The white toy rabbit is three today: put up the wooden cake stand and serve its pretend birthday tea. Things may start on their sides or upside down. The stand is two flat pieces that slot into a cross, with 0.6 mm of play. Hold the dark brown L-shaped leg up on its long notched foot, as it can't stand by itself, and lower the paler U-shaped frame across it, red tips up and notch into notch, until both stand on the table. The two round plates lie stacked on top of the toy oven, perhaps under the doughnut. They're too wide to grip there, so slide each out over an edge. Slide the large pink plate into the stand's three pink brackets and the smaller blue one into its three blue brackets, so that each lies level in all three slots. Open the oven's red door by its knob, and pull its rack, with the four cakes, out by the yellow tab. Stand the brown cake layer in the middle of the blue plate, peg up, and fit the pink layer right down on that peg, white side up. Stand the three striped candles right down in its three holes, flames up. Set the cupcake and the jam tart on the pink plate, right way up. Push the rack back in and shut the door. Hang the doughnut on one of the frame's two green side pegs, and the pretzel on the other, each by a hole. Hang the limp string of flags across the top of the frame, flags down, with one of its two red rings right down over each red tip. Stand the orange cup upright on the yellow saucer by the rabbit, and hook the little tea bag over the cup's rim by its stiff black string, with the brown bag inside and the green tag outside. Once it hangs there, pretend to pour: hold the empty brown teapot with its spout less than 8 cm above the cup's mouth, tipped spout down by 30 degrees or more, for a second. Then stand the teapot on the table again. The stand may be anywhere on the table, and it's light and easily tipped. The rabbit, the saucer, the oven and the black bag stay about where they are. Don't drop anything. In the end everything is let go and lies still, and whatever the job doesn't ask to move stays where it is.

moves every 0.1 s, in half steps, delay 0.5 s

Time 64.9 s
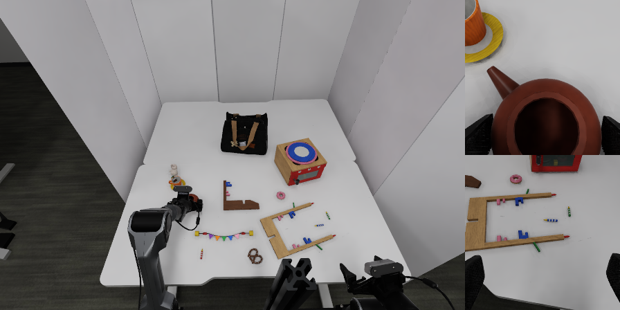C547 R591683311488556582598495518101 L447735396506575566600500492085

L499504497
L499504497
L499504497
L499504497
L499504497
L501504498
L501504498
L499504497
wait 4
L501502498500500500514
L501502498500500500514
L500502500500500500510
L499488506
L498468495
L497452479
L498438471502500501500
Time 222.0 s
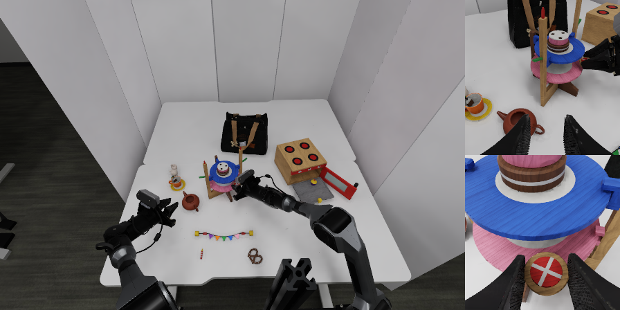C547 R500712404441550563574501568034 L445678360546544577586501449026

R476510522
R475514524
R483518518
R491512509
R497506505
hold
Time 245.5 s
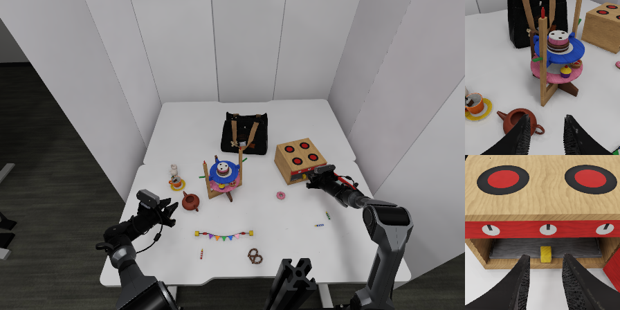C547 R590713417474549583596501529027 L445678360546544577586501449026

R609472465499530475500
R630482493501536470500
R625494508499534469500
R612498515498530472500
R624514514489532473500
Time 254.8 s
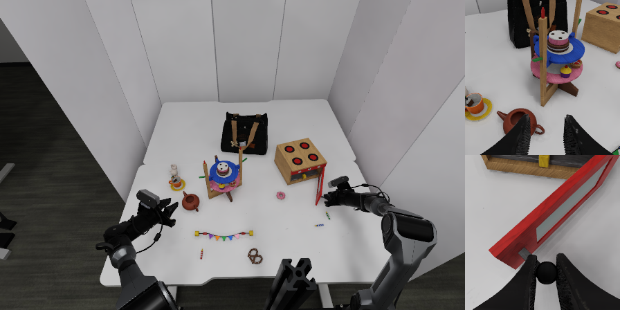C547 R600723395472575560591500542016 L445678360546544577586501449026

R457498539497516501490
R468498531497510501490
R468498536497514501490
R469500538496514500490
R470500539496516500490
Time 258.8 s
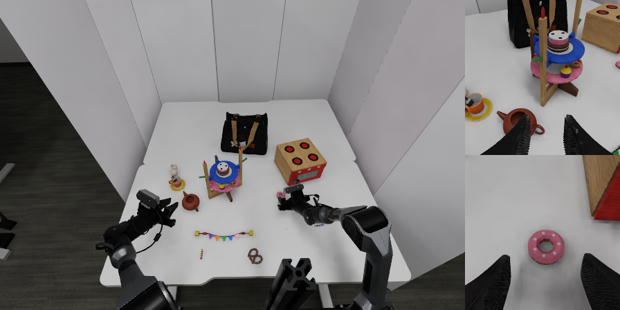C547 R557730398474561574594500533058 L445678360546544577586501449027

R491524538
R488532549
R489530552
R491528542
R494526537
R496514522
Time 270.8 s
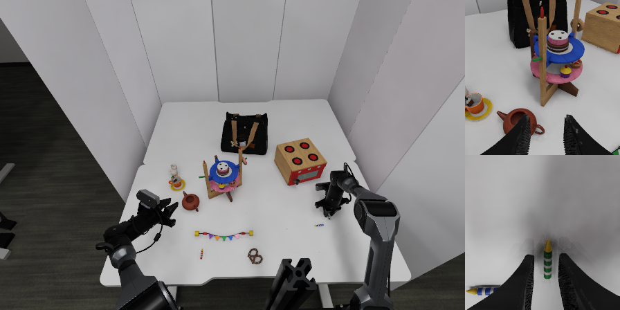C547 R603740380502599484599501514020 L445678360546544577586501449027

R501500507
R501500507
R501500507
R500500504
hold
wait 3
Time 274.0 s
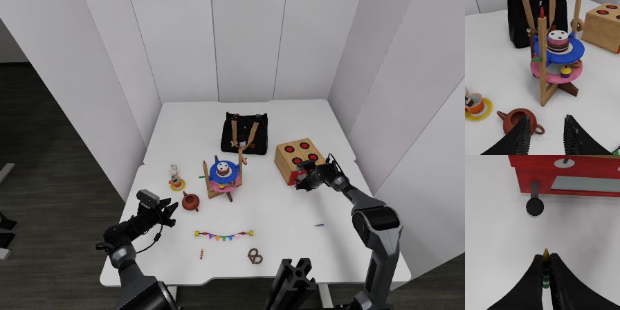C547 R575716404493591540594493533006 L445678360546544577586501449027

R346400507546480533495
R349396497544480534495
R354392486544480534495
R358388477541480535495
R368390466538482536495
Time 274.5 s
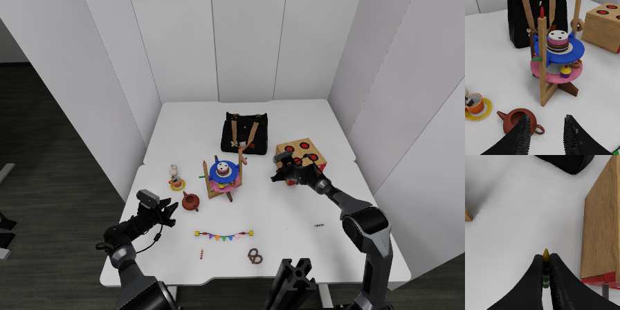C547 R545702414472570565589494545006 L445678360546544577586501449027

R375392456536482537495
R384412465532484535495
R389432477529486532495
R410474504520490523495
R429510524511494514495
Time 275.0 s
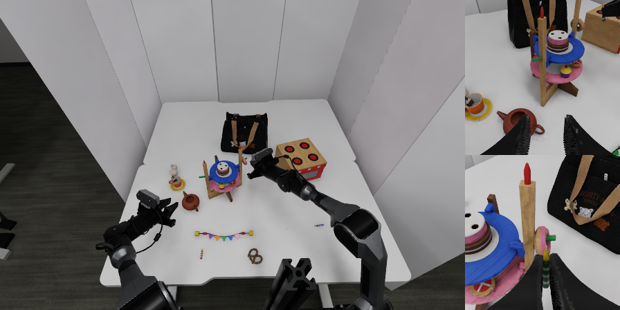C547 R515684413450541576582496557006 L445678360546544577586501449027

R449530533505498509495
R461536535504500506495
R470528530505500504495
R475518526505500504495
R478512523505500504495
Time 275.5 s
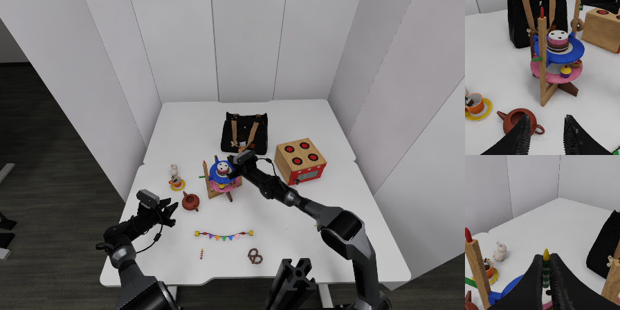C547 R493674409436517575576500565006 L445678360546544577586501449027

R479508521505500504495
R485500513
R491490505
R496482500
R497478501
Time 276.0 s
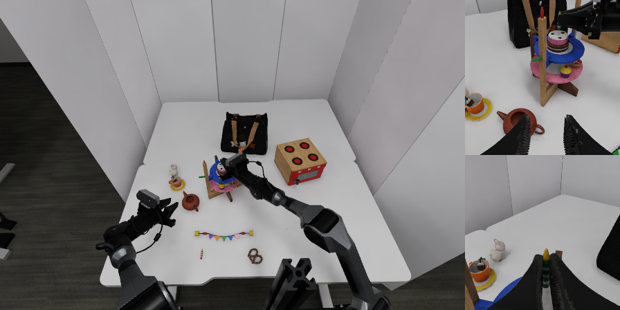C547 R486685416436516575576500565006 L445678360546544577586501449027

R498478499
R498480499
R498484499
R500484500
R500488500
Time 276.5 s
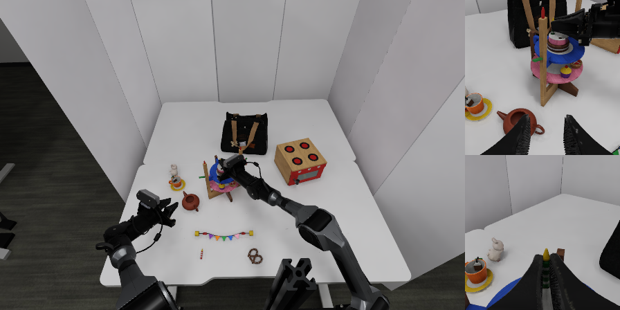C547 R484689419436516575576500565006 L445678360546544577586501449027

R499490497
R501492498
R500492500
R498496499
hold
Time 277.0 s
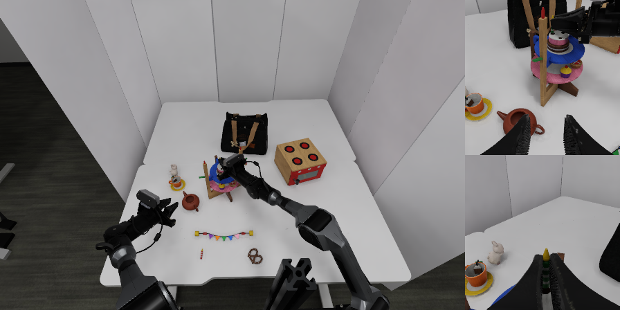C547 R484688419436515575576500565006 L445678360546544577586501449027

hold
hold
R501504498
R501510498
R501510498
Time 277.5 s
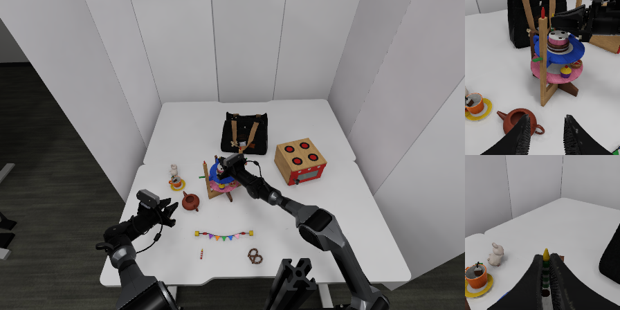C547 R484686419436514575576500565006 L445678360546544577586501449027

R501512498
R501512498
R501512498
R501510498
R501506498
R500504500
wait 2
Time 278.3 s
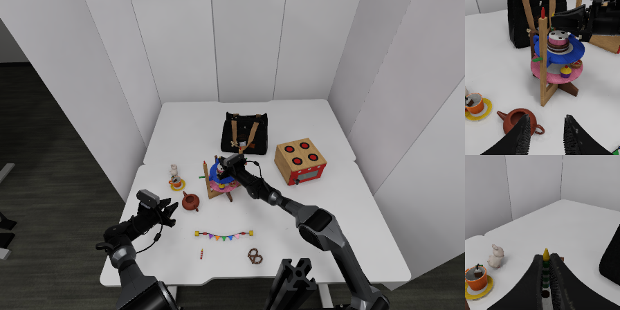C547 R484686419436513576576501565006 L445678360546544577586501449027

hold
R499506502
R499512502
R497518501
R497526501
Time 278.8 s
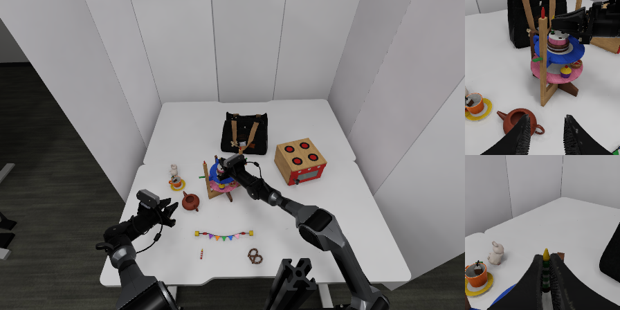C547 R484688419436514575576500565006 L445678360546544577586501449027

R499526502
R500524500
R500518500
R500514500
R500514500
R500514500
R500514500
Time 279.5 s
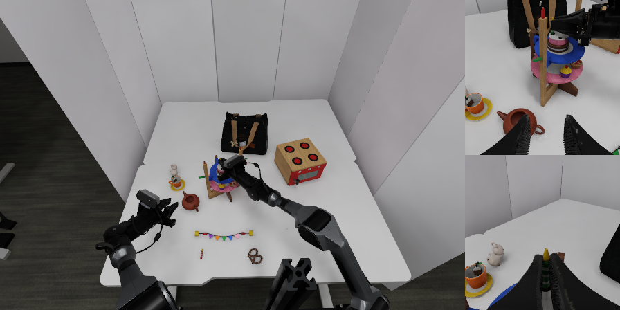C547 R484688419436512576576500565006 L445678360546544577586501449027

R500512500
R500512500
R500512500
R500512500
R500508500
R500496500
R500494500
R500494500
R500494500
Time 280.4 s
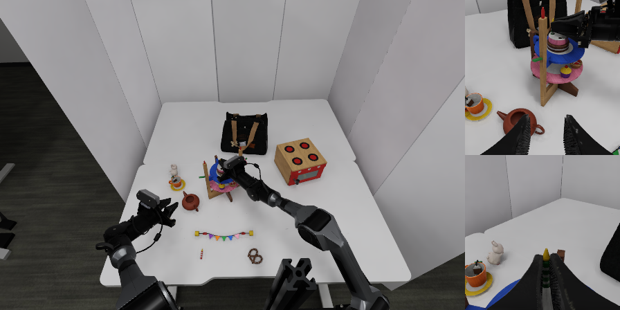C547 R484690419436513575576500565006 L445678360546544577586501449027

R500496500
R500496500
R500496500
R500496500
R500496500
R500496500
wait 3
R501496503500500500514
R501496503502500501509
R501496503
R501494503
R512482488
R523470475
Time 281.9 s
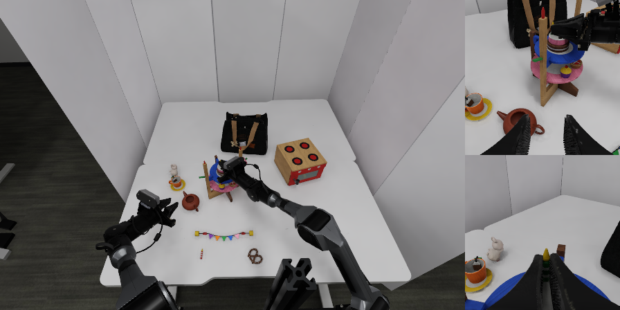C547 R484691419436514575576500565007 L445678360546544577586501449027

R535464463500500500500
R541460460501500498500
R553488467500500482500
R562516476498500466500
R580544480495500449500
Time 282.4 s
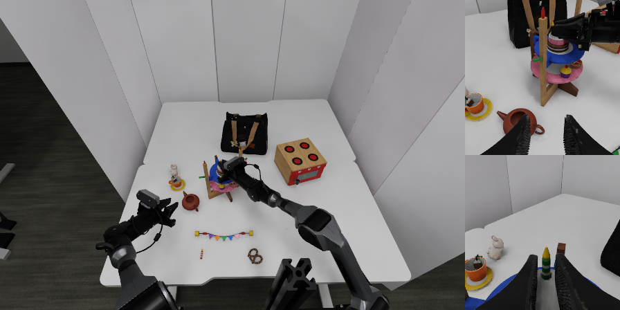C547 R485691417436515575576500565015 L445678360546544577586501449027

R596564479491498438500
R604570472489496435500
R607570466489494435500
R614570454487492434500
R622570447485490433500
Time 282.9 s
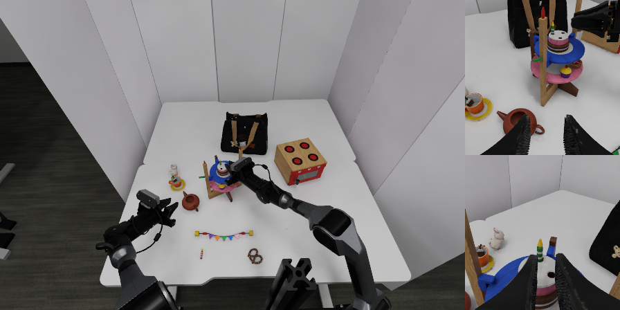C547 R494686410437522575575493565015 L445678360546544577586501449027

R624568439482488436500
R624564435479486437500
R628568430474482437500
R633574428471482435500
R634582433468480436500
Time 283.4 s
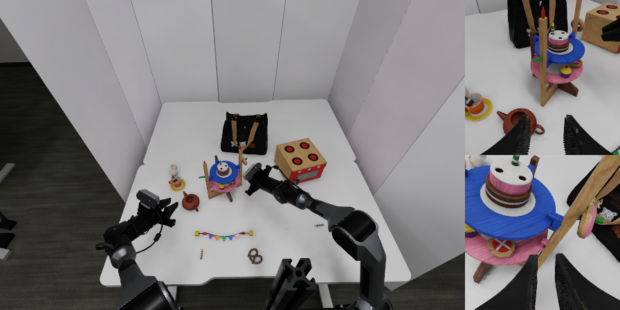C547 R512696404448549570565470569015 L445678360546544577586501449027

R627584438465480437500
R619576444466480442500
R611566446466480446500
R618562438459478445505
R626560429453474445505
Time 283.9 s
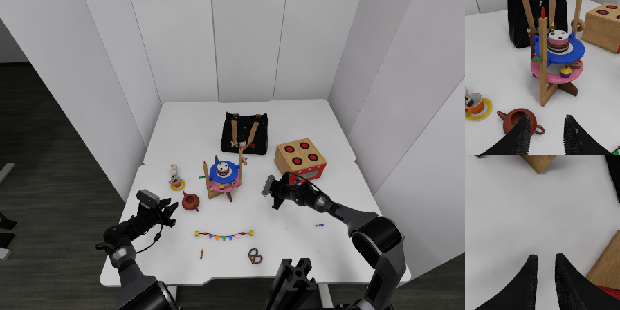C547 R538708392469576557539456580015 L445678360546544577586501449027

R629556419446474446500
R627548414444474449500
R603536422450480461500
R582526435459484470500
R550518455471490482500
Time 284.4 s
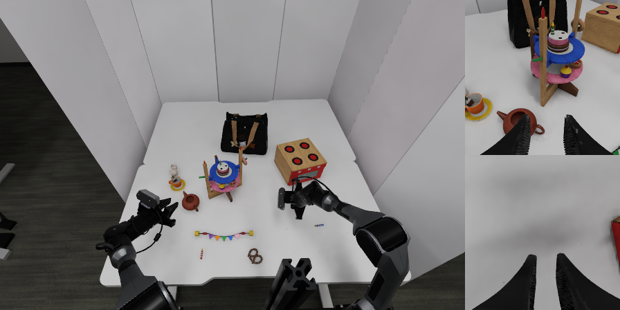C547 R564721380499594534509466594017 L445678360546544577586501449027

R527516471483494490500
R514514480489498495500
R510514483491500496500
R510514483491500496500
R510514483491500496500
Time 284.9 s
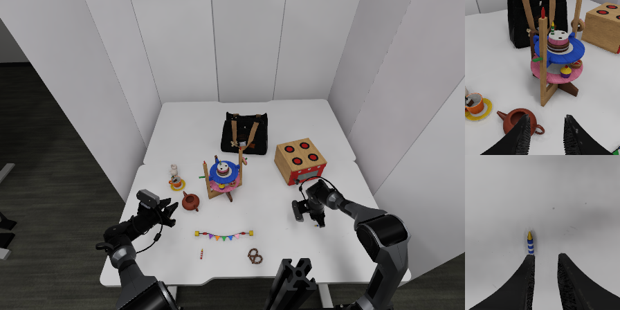C547 R584726369522597509488494599019 L445678360546544577586501449027

R509512486493500497500
R506508492
R503504495
hold
hold
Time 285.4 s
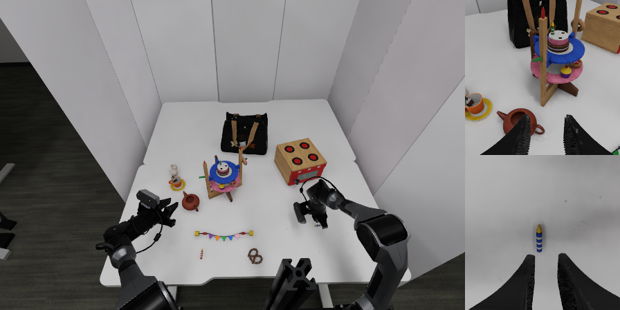C547 R585726367524597505487498599019 L445678360546544577586501449027

hold
hold
R505520504
R511542510
R514556513
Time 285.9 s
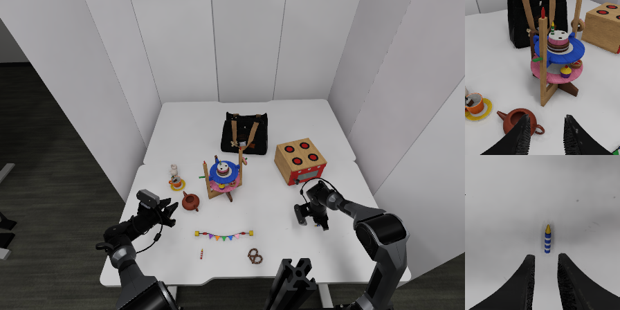C547 R586727366525597503487501599019 L445678360546544577586501449027

R512560517
R510550516505500503500
R507542512505500503500
R502526510505500503500
R498512508
R496504509
R497502507
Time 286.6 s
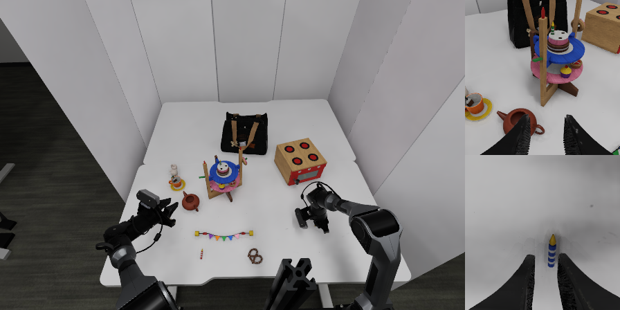C547 R589736366527596501486503599019 L445678360546544577586501449027

R497502507
R497500507
R497500505
R497500505
R498500504
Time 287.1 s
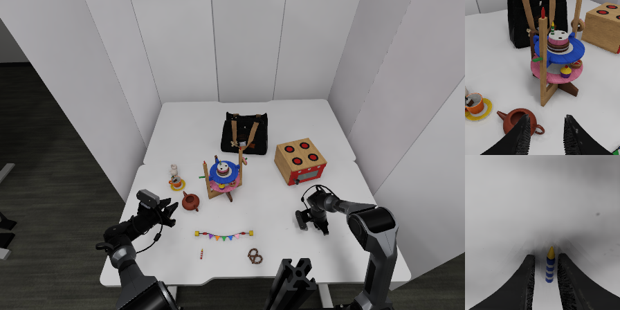C547 R590740366526596501486502599019 L445678360546544577586501449027

R498500504
R498500504
R498500504502500501481
R498500504502500501481
R499498502500500500494
R500500500500500500495
R500500500500500500495
hold
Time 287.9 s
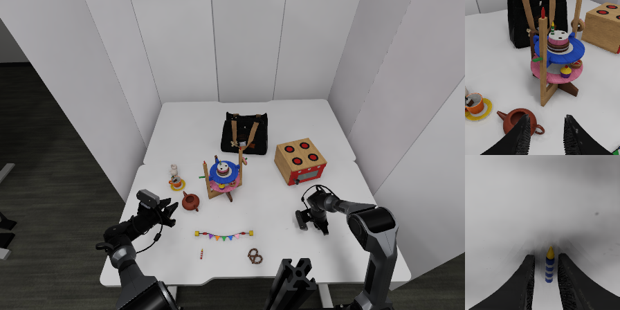C547 R590740367526596502486502599013 L445678360546544577586501449027

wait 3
R498474499
R496448500
R472438509506502510495
R449438514509504518495
R405448524519508535495
R370454532524510547495
R346446540529512556495
R338436548533514562495
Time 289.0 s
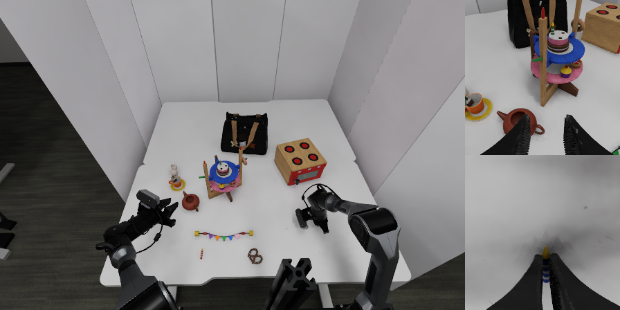C547 R590737368525597505486499599006 L445678360546544577586501449027

R346424545533518562495
R352416541531518561495
R369410538526520557495
R382406535523520555495
R383402538520526560495
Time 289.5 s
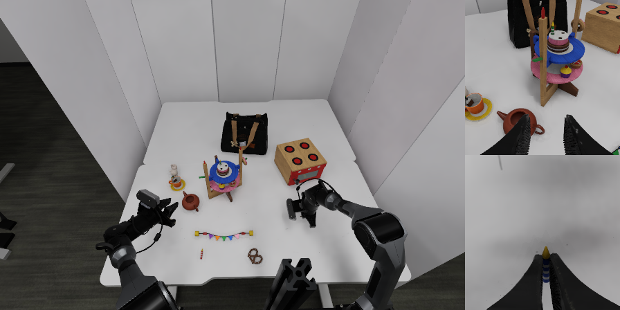C547 R570729374501598517496483598006 L445678360546544577586501449027

R376396543518530566495
R372394550513534570495
R372396555511536571495
R381410555505534569495
R389420554502534565495
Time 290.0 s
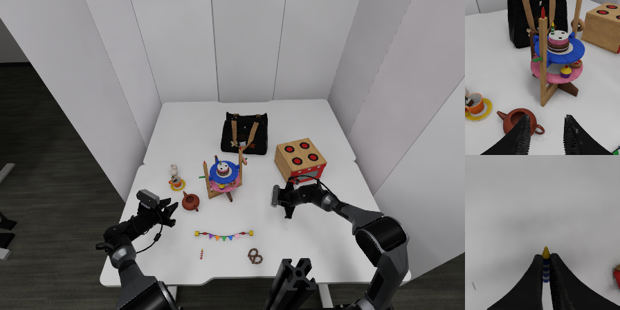C547 R546717381471589536516467593006 L445678360546544577586501449027

R389416562506534562495
R385410570510536562495
R389410567518532555495
R395414559522530548495
R419438541515524538495
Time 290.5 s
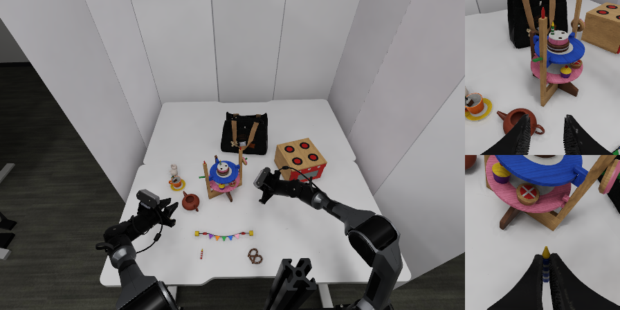C547 R520698394446563556554476580006 L445678360546544577586501449027

R438458528508518530495
R458486522504510520495
R469504523502504510495
R473516520
R471518519
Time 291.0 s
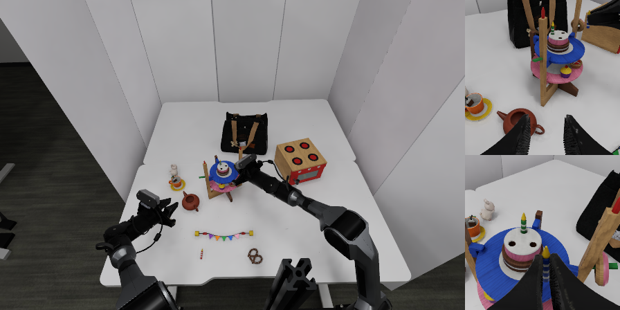C547 R499684409443535575578493563006 L445678360546544577586501449027

R480506510
R486492502
R488484497
R490478498503496504495
R491480496
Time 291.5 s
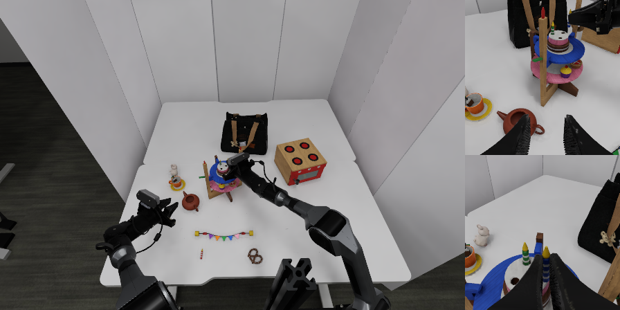C547 R492686415446528579583499556006 L445678360546544577586501449027

R491482496
R490486493
R494488495
R495492496
R495494496
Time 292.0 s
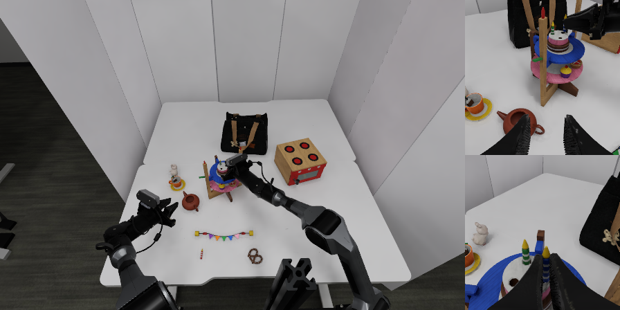C547 R491688416446528579583499556006 L445678360546544577586501449027

R496494498
R498494499
R498494499
hold
hold
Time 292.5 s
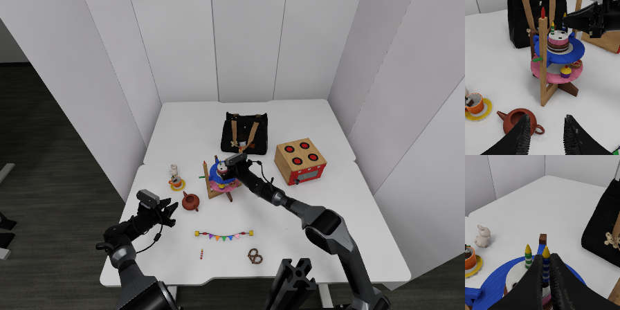C547 R490687416445528579582500557006 L445678360546544577586501449027

hold
hold
hold
R500508500
R499514502
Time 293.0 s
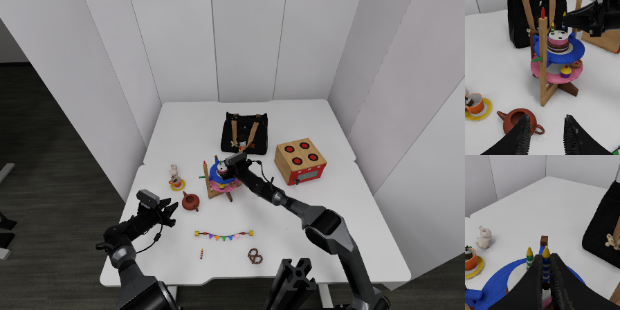C547 R490686416445527579582500557006 L445678360546544577586501449027

R499514502
R501516503
R502518501
R504518502
R504518502
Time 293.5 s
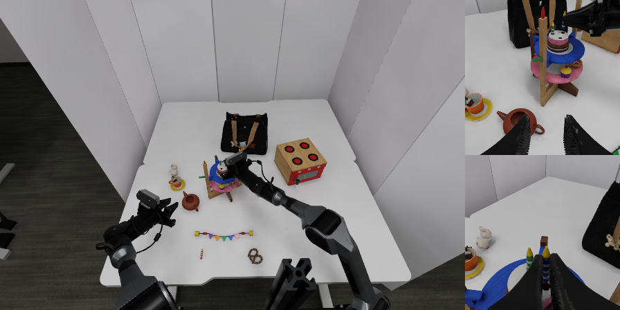C547 R490686416445527579582500557006 L445678360546544577586501449027

R504518502
R503516504
R503514504
R503510504
R504504502
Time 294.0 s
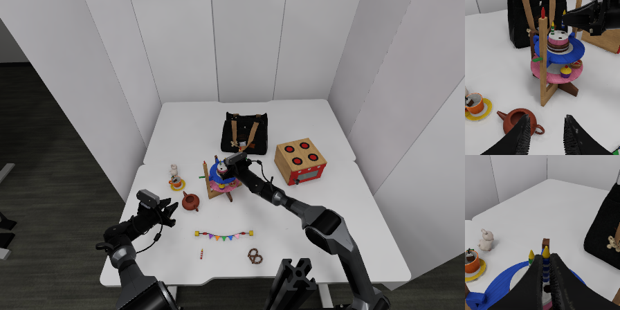C547 R490686416444526579582501558006 L445678360546544577586501449027

hold
hold
hold
hold
R499496502
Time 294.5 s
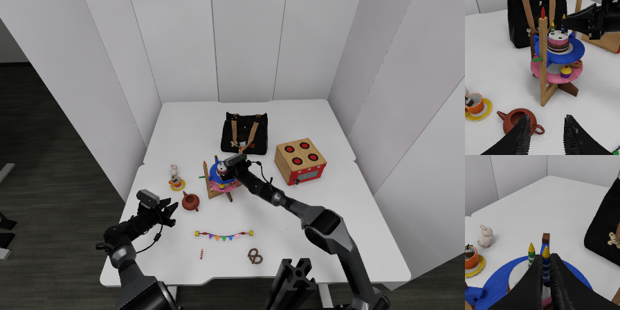C547 R490688416444527578582500558006 L445678360546544577586501449027

R499496502
R499496502
R497496501
R497496501
R497496501
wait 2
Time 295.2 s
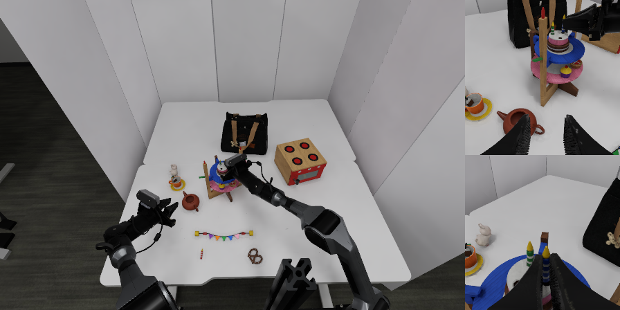C547 R490688416445527579582499558006 L445678360546544577586501449027

hold
hold
R499506497
R497512496
R499516497
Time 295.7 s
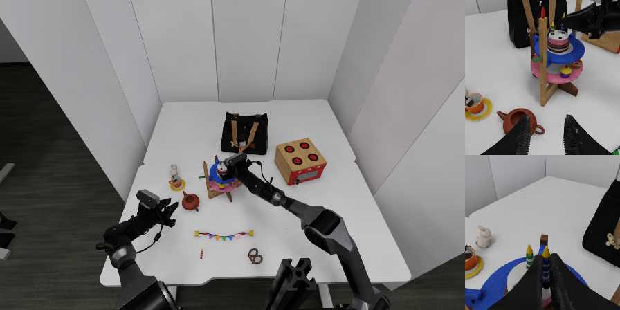C547 R490687416445527579582500557006 L445678360546544577586501449027

R499520497
R501522498
R501522498
R503518499
R501516498
R501516498
R503516499
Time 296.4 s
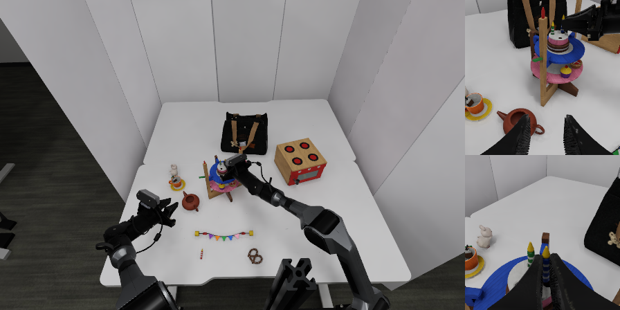C547 R490689416444527579582501557006 L445678360546544577586501449027

R501516498
R502516496
R501516498
R501516498
R501514498
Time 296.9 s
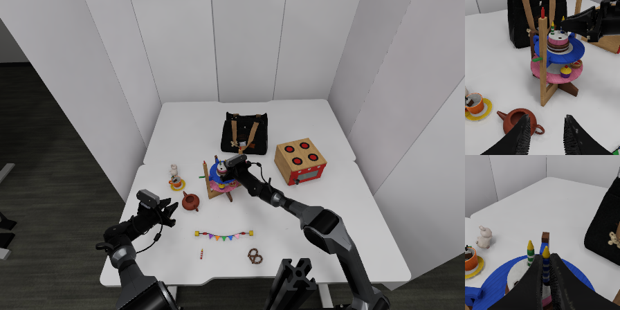C547 R490689416444526579582501557006 L445678360546544577586501449027

R501514498
R501514498
R499514497
R499512497
R499512497
R499512497
